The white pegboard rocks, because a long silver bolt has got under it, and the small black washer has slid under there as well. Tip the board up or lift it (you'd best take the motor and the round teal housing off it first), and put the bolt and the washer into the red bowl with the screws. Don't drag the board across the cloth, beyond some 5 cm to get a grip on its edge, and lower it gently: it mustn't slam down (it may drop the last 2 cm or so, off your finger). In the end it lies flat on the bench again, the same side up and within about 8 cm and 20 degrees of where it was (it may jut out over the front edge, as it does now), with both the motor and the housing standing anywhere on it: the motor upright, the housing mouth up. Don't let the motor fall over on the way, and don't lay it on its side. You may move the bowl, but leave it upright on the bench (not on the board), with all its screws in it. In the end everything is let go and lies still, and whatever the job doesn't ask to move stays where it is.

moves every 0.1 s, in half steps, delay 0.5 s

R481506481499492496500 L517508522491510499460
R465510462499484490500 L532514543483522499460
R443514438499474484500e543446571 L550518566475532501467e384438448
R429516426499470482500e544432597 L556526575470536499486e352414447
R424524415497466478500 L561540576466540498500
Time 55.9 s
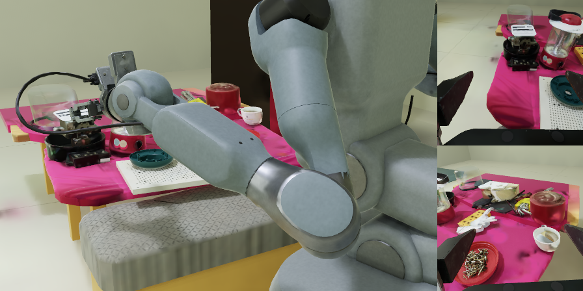C518 R549565640417528548550499587101e668573539 L434566519451527583586497551101e536576404

R422524411497464478500 L553542572466538500500
R419518414499466482500e494432636 L549548564466538500500e325358508
R419520414499468482500e483416650 L545554559466538500500e326324534
R424528415500468479500 L534560550466536500500
R424530417498468480500 L527566542466536500500
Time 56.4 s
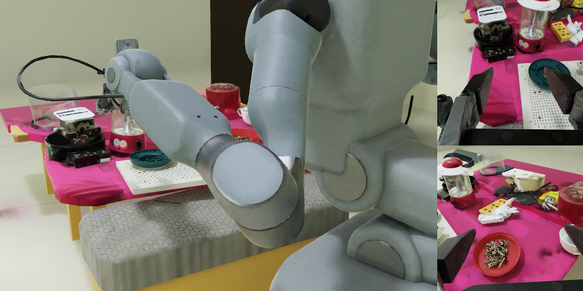C518 R536569627414539532532495595101e674563555 L445571533473545585596504529059e512562397

R428532424497466478500e413426640 L531574541464540498500e394464606
R433532431499466477500e398418630 L528582544460546500500e383442630
R438534440502468479500e392420613 L524586539459546502500e389434635
R440538441501468477500e380414606 L516588533457546505500e394430639
R447538451502470479500e385420588 L501570516462534507500e417428611
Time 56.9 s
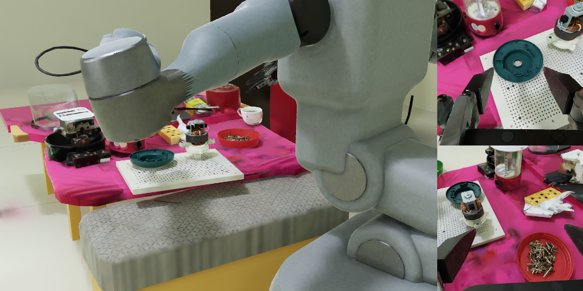C518 R516575604417555504502495600101e668547588 L457583548499566575600506496059e473532402

R454536460502474480500e393428573 L486548502471522509500e442432578
R473524481504484486500e431450542 L477524494484510509500e471452542
R492508502503496495500 L482506497495502504500
R501502504 L496502499
hold
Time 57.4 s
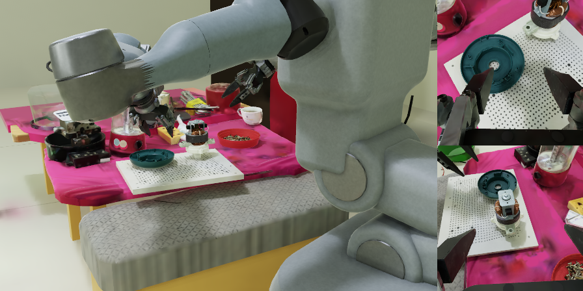C518 R502581588426566484478499597101e649534612 L465594556518576562596500473059e459529418

hold
hold
hold
hold
hold
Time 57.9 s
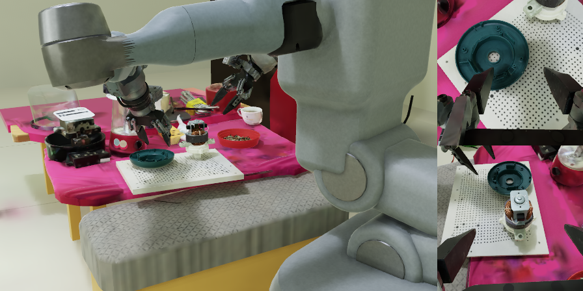C518 R497585584433571478469500595101e636526620 L463599555519583553594500467059e452522427

R485518498500500500486 L507516510501500502487
R470536497500498500486 L514530519501500502487
R459556490500496500490 L524546522499502498491
R453564489501496498500e438510517 L521552527
R459558490e440502516 L513550523
R465546494 L512544517e488498531
R474534496 L506532513e491490524
R481526493 L500522508
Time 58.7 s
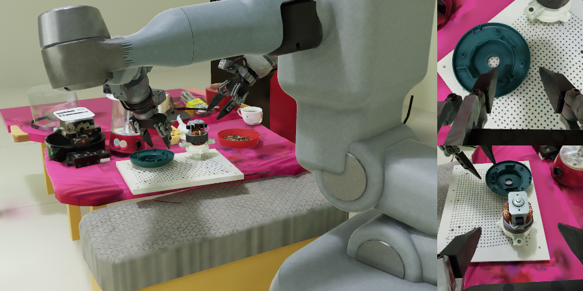C518 R493589583433570478468499595089e632528622 L464602558518582554594501466048e451523429

R491514499500500500460e485488505 L498510507501498502460
R498506499500500500460e493484504 L499504502500498500460
R499500502501500502460 L504502499499500498466
R500500500500500500460 L504502499499500498479
R501500502500500500460 L504502499500500500479
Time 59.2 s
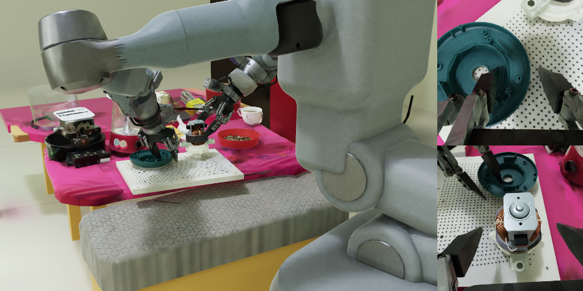C518 R484601581434571477466500594088e620531624 L468613564519582553594500465046e449525437

R498500501500500500460 L504502499500500500479
R498500501500500500460 L503502497
R500486500 L503488497
R500474500 L503476497
R502454501 L493456498e498468494
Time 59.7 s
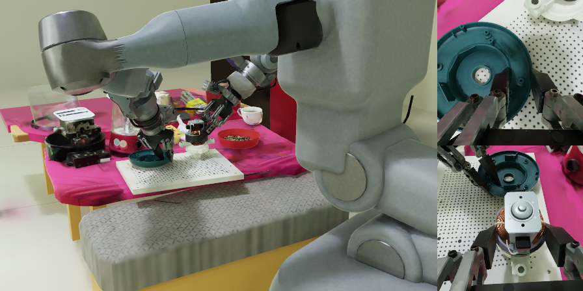C518 R483602580434571476466500594051e619530625 L467613564518582554594501466022e448525437

R502434499e510454505 L484440501e498460492
R506432500e516448504 L476446497
R513444502 L477456492
R508468498 L482476495
R498482494 L488488502
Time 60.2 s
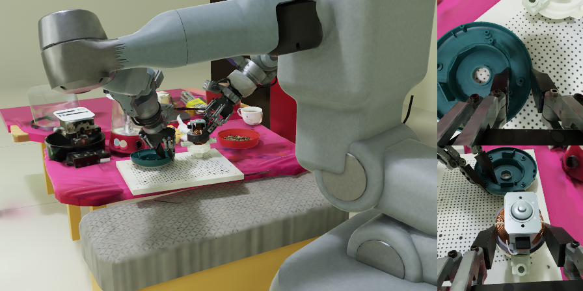C518 R485600581436573477467501594051e620528625 L468610564519583553594499466022e449524437

R494486494 L494494502
R494486494 L494494502
R494486494 L494494502
R494486495 L494496502
R493488498 L496498501
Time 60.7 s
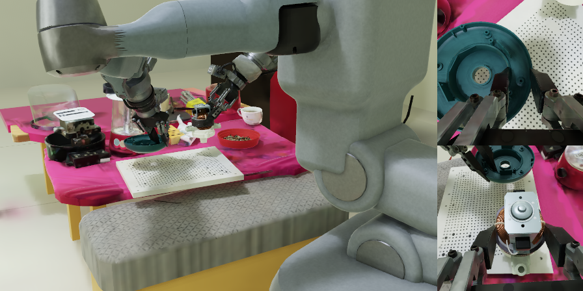C518 R488591582435572477467500594051e623521625 L465602562519583553594500466022e449519435

R496492499
R498496499
hold
hold
hold
hold
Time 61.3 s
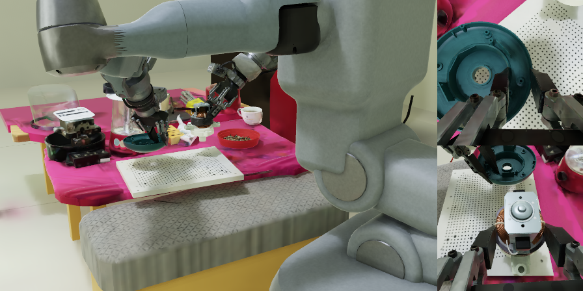C518 R487590582434571477466500594051e625521625 L464601563519582553594501466022e449518434

R526500504 L477500492
R551500509500496500490 L456500486500496500490
R581504519502494499490 L430502476499492498490
R596504521502494499490 L422504470499494498490
R605506520499494498490 L406504466498492501490
R603504516498494499490 L408504467498492501490
R605506520499494498490 L408506467499490498490
R605506520499494498490 L408510465499490498490
R602506519498494499490 L424534471498492501490
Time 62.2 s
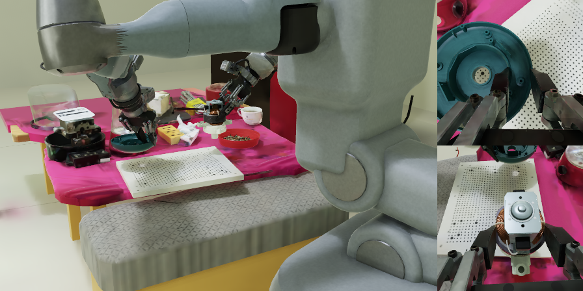C518 R498589584434571475463499593051e636518621 L455601560518582554595501468022e450518432

R603506521498494499490 L443556478498494501490
R590530521499496498490 L477570486
R579554518 L493568492
R549568508 L505552496
R523574501 L505540496
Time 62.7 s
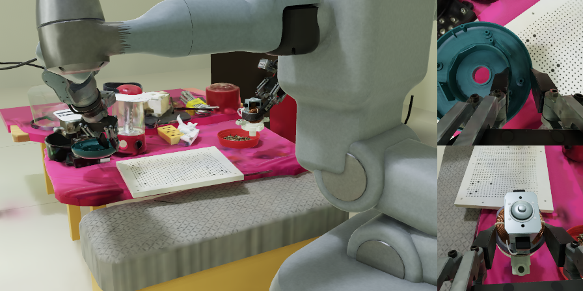C518 R525589589436571470456499590051e660514607 L432602552514582555597501474022e451517428

R508560500 L504526501
R508546500 L506518500
R506530500 L506512500
R506522498 L506508500
R506514498498500499533 L504506501499500498521
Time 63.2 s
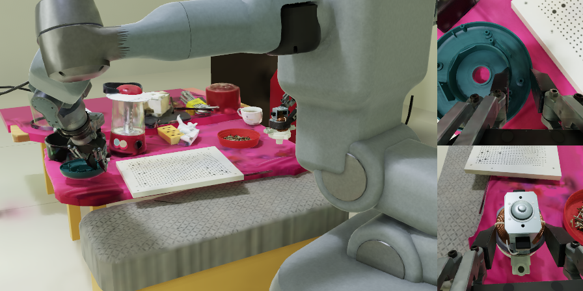C518 R542598593437571468453498588051e671511596 L426615549512583555597501476022e450519431

R506510498498500499533 L504508501499500498521
R508510500499500496529 L506508500499500498517
R509512501499502496511 L506506498499500498505
R509512501
R508510500
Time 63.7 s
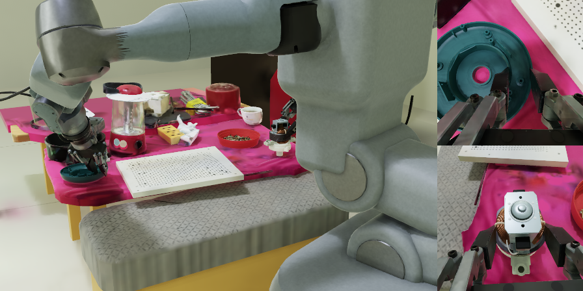C518 R542605593437571468453498588053e669511599 L426617550512583555597501476023e450520431

R506506500
R504504501
hold
hold
hold
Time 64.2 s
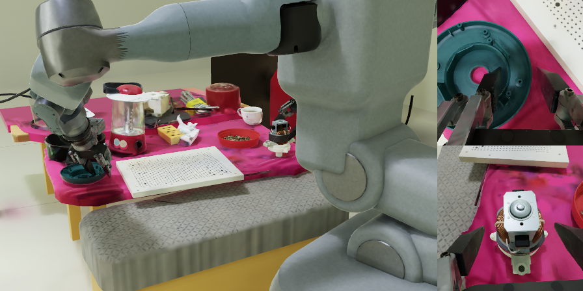C518 R542606593437570467453499588084e668511599 L427618550513583555597500477041e450520432

hold
R500482500 L498476486
R500462500 L496454472
R496436501 L498442459505506511500
R498424501 L511444453512512519500
R482420489 L526458454517520528500
R465420475501502504500 L529470460519526536500
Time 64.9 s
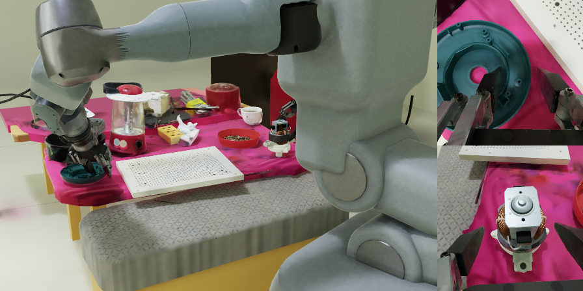C518 R543606593438571467454500589084e669511599 L427617549514583555597499476041e451520430

R445450456500504506500 L541480456521528535500
R434482447500506506500 L545486449521526535500
R438500440499502502460 L549494443519524534500
R443504442499502502460 L554494446521526533500
R450504453499502502461 L553500448521526535500
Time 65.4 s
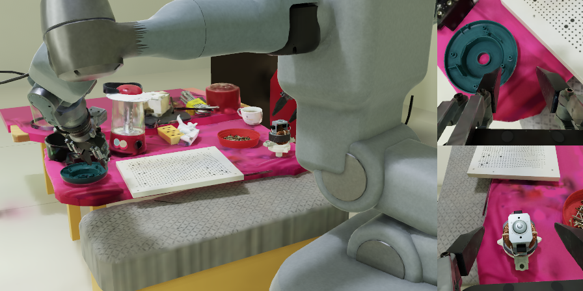C518 R542591592437571468455501589084e672511595 L428606538506579561593518467041e460516415

R459504454497502503480 L551506449519524536500
R466504464499502502492 L552510457519524534500e540468475
R474504468498502501500 L547512461521526533500e523468487
R483500480 L541520464519526534500
R496500489 L533526465518522532500
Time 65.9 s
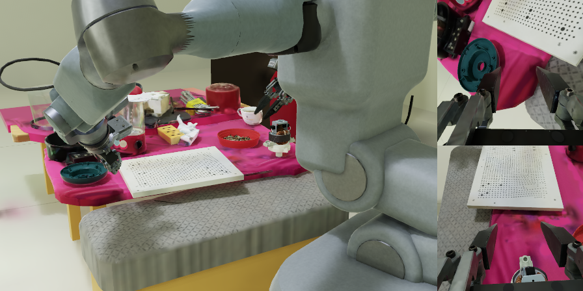C518 R526587581433569472460499592048e665513602 L438603525497566575569555454041e476513397

R499500496 L533532471519522534500
R499500496 L530536476519524534500
L528540481516522531500
L520544483515520529500
L514528490507512517500
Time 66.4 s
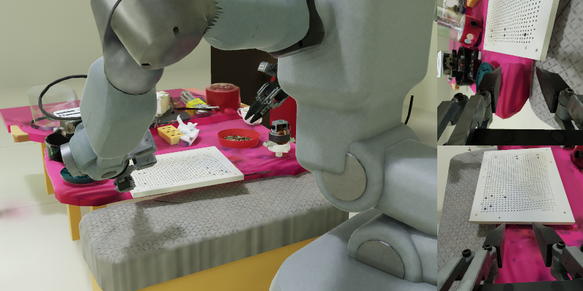C518 R519588575432568473463500593034e658514609 L449605516497549587533583455041e484507392

L501514491
hold
hold
hold
hold
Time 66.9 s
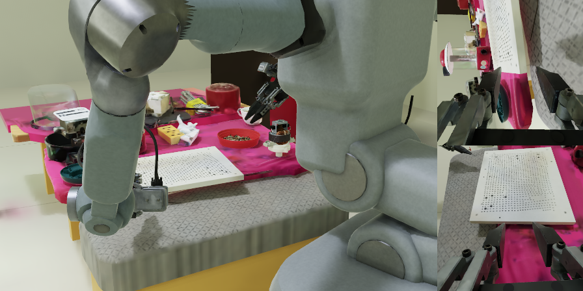C518 R519588575432568473463500593034e658514609 L457613512504534594500594466041e476511397

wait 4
L502506520
L504512541502498499500
L509514562
L512516567
L511510564
L507504556
L502502541
L501500531
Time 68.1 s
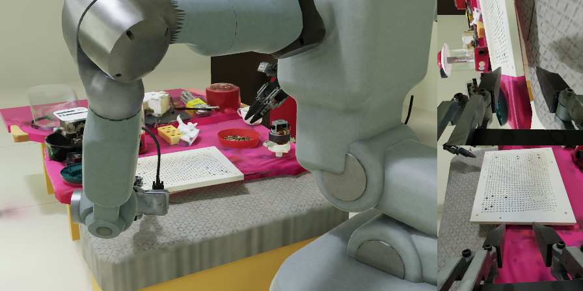C518 R519588575432568472462500593034e658514609 L456616516503534594499594466041e472513400

L501502516500500500460
L500500508502500499460
L501498504502500499471
L502504501500500500477
L502504499500500500477
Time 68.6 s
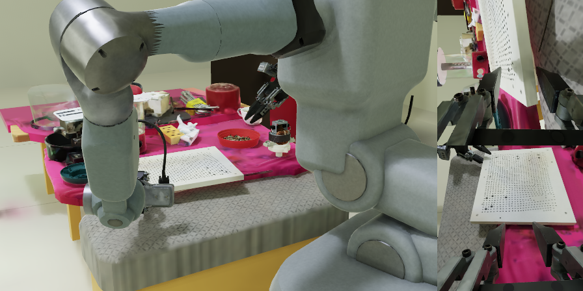C518 R519588575432568472462500593034e658514609 L458618530503534594499594466041e465517407

L504504499500502500477
L502494499499500496490
L502482499
L499462502498500492490
L496446507497498490490
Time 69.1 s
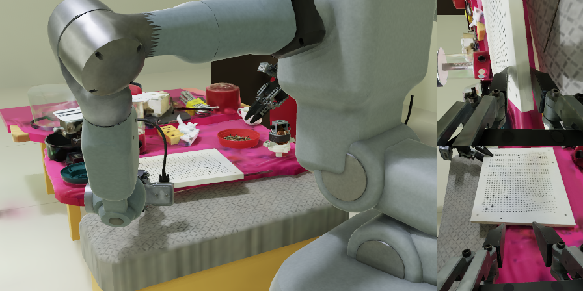C518 R519588575432568472462500593034e658514609 L457617531503533594499594467024e465518408

L492434515499498490490
L493428519501498489479
L491426524499498490481
L491424526499498490483
L488426531491498490484
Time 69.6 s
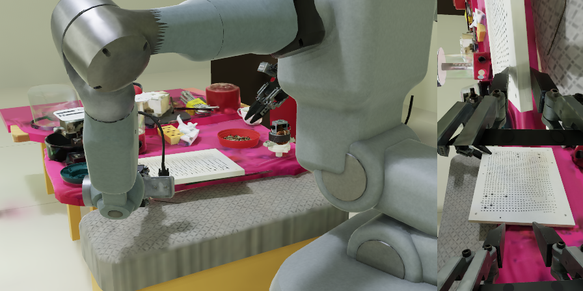C518 R519588575432568472462500593034e658514609 L458614531505536593504593464022e467516405

L488432531478500490486
L487432533476500491486
L488434535477500492486
L486442538477502492490
L485444540477502492490
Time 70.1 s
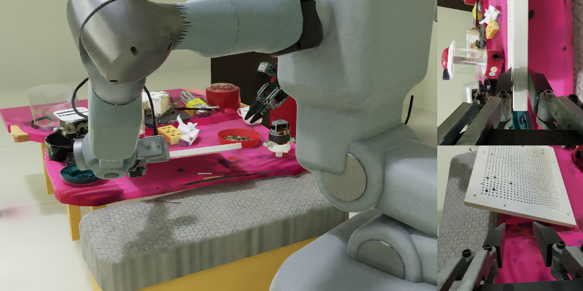C518 R519588575432568472462500593034e658514609 L456598535507541591517589458015e474513398

L483450541479502494490
L483454541479502494490
L481460539479500494490
L481462539479500494490
L481464541479500492490e446516575
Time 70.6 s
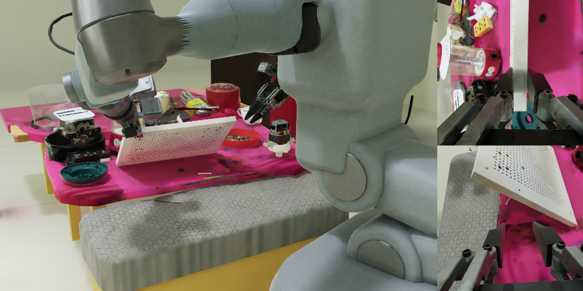C518 R519588575432568472462500593034e658514609 L454586542512560579525575439014e472514400

L480466544477500492490e448518583
L478470544479498492490
L479472546479500492490
L478474544479500492490
L477478542481498491490
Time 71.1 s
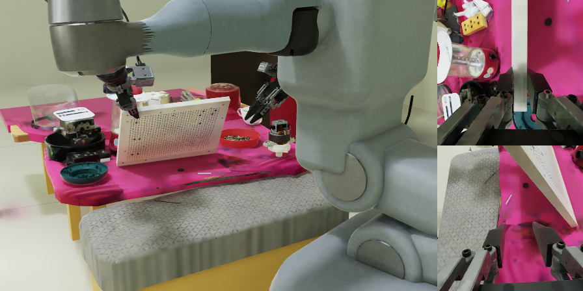C518 R519588575432568472462500593034e658514609 L450576552518576562529556422014e458515418

L483484526490498495490
L484488524493498496490
L485488526490498495490
L488488529491498497490
L491490517495498497490e496468528
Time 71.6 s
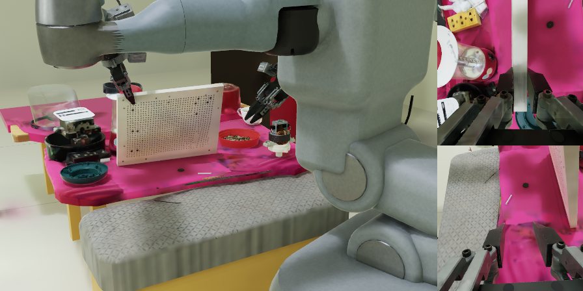C518 R519588575432568472462500593034e658514609 L447572561524585546533538413014e448515438

L492492515495498497490e497464524
L488492514494500500490
L489492518494500500490
L491494513495498497490
L491494513495498497490e501470523
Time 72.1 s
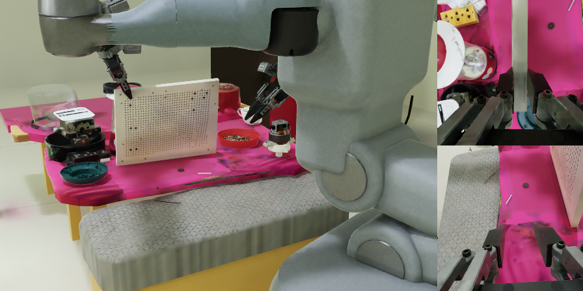C518 R519588575432568472462500593034e658514609 L445570566528588538534527410014e444513451

L491494513495498497490e502464527
L492496509
L494496506
L495496504
L497496503
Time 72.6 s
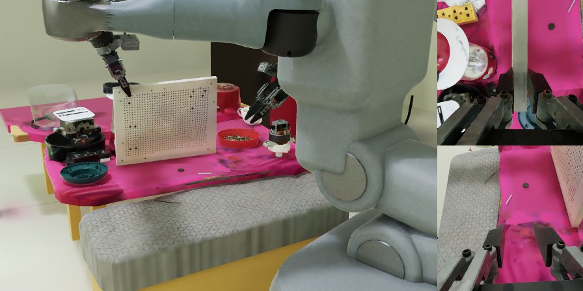C518 R519588575432568472462500593034e658514609 L443569569530590532535521409014e444507458

L497496503
L497496503
L497496503
L497496503
L497496503
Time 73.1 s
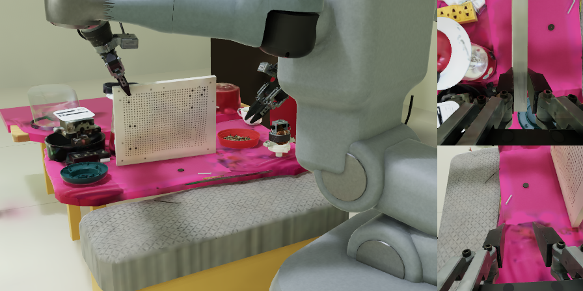C518 R519588575432568472462500593034e658514609 L443569570530590530535519408014e444504461

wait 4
R475510495501504498500
R451522490502508493500
R425538479503510489500
R404546481504516486500
R399548477504514486500
R400548480505512488500
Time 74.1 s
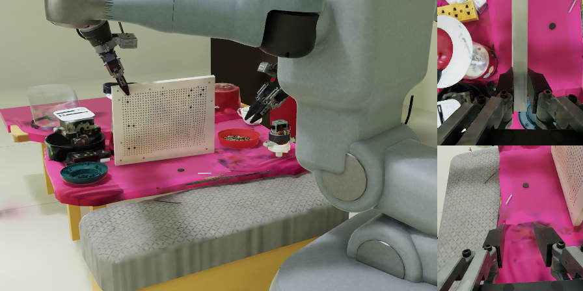C518 R518589575432568473463500593034e655515610 L442569571530590531536519409014e444504461

R410548488505514488500
R424544490505514488500e367514509
R439538493503512491500e390494502
R452534500505510490500
R477520507504508493500
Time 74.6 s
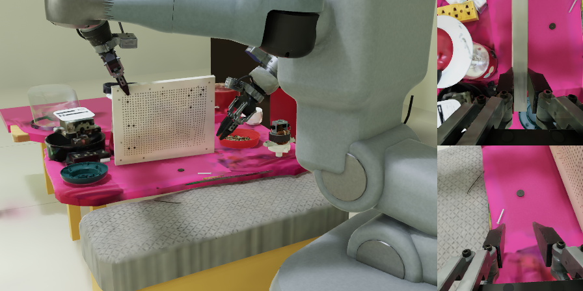C518 R497599569437576483475501597034e624523624 L442569571530590531536519409014e444504461

R491506505
R497500505
R497500503
hold
hold
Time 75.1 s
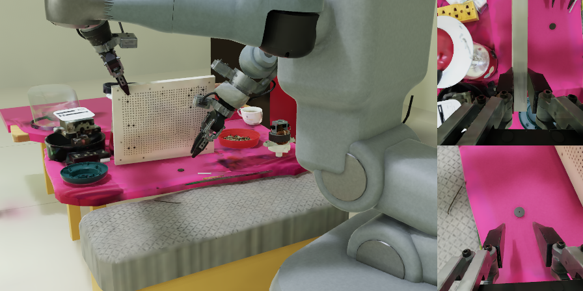C518 R482609566443582491485500599034e596527626 L442569571530590531536519409014e444504461

hold
hold
hold
R491512499
R480524498
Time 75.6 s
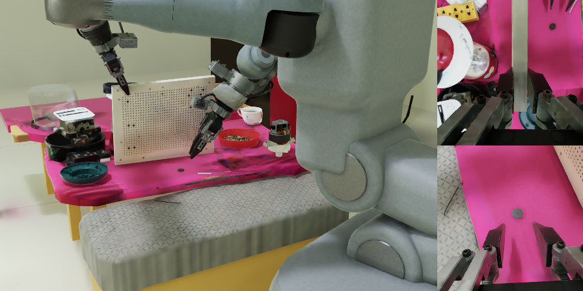C518 R481610566444582492486499599034e593528626 L442569571530590531536519409014e444504461

R478532496e466486498
R479536498498500501500e461478497
R485530505
R492526507
R496516501e480482498
R500514500e481474500
R501508504
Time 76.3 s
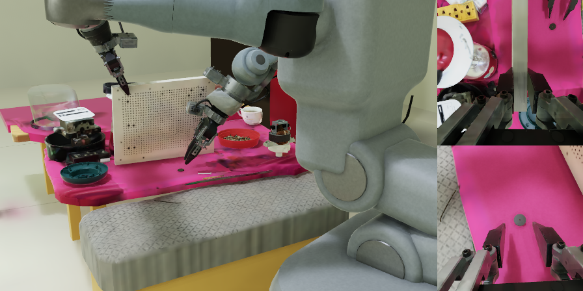C518 R477614565443582492486500599034e589527625 L442569571530590531536519409014e444504461

R503508503
R500504500500500500465
R500504500500500500465e491488499
R502502499500500500478e492488500
R502502501502498499486
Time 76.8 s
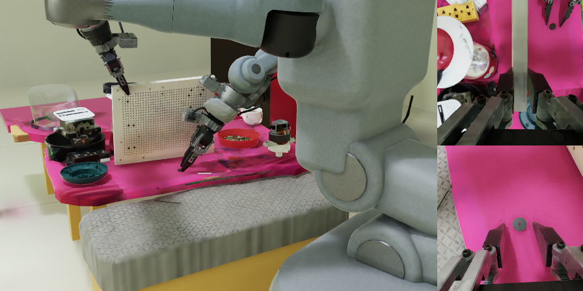C518 R475619566443582492486500599034e585524625 L442569571530590531536519409014e444504461

R502502501502500499486
R502502499500500500486
R504480501
R507458502
R511440509
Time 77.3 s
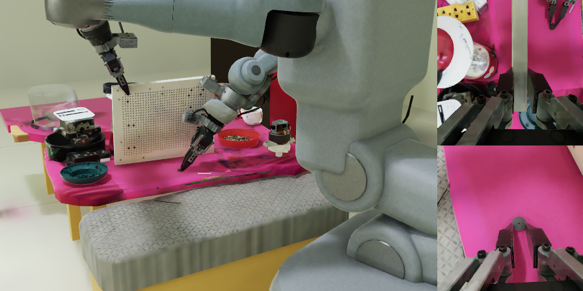C518 R475619566443582492486500599015e584522625 L442569571530590531536519409014e444504461

R519438513e528448508
R511462509e516460504
R503486503
hold
hold
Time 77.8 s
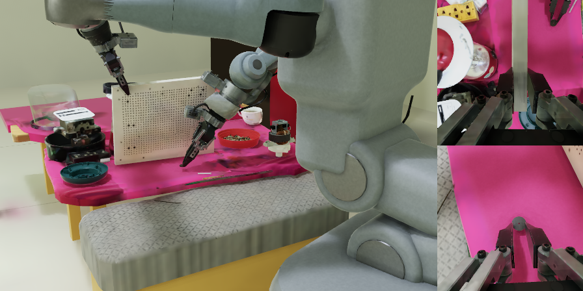C518 R476615566443582491486500599015e585520625 L442569571530590531536520409014e444504461

hold
hold
R522494512
R546488521501500498489
R573484532
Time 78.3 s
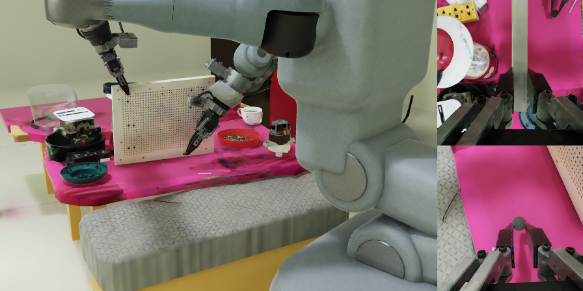C518 R478608568443582492486500599015e590513626 L442569571530590531536520409014e444504461

R586480534
R500500500
R500500500
R511494507
R518500518
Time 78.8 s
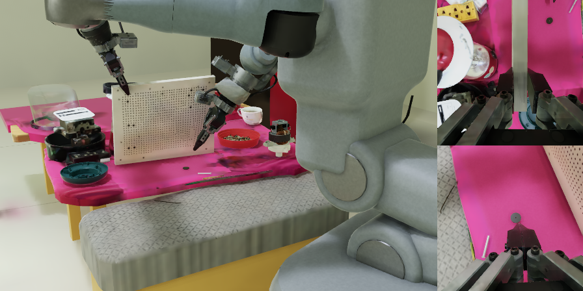C518 R485607571443582492486499599000e595512627 L442569571530590531536520409014e444504461

R501498496
hold
hold
hold
R484508488500506494534
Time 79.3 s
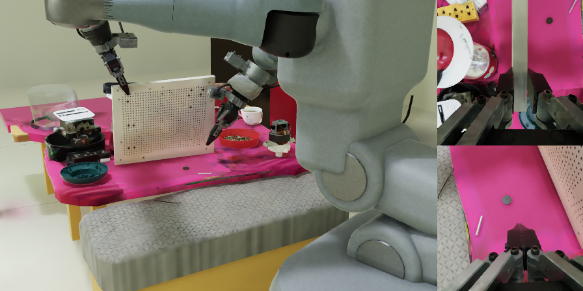C518 R492605575444582492486500599000e604510628 L442569571530590531536520409014e444504461

R468518478501514489534
R452522473502518485526
R448528474503522482508e372494479
R447532485503516489500e394494476
R456538499502508493500
R474538510501506496500
R483532507
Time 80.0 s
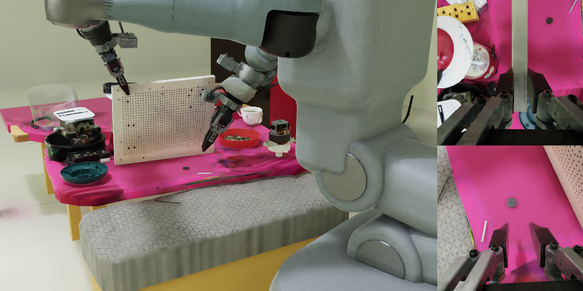C518 R488608571449586496493500600029e595511627 L442569571530590531536520409014e444504461

R491522505
R496514501e484488495
R499510502e486482494
R500506506
R499504504502502499467
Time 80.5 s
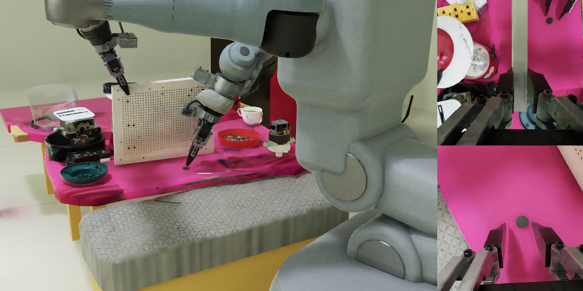C518 R478617568456590501502500600033e574512623 L442569571530590531536520409014e444504461

R498502501502500499467
R498500501500500500479
R499500504500500500485
R499500504500500500485
R499500504500500500485
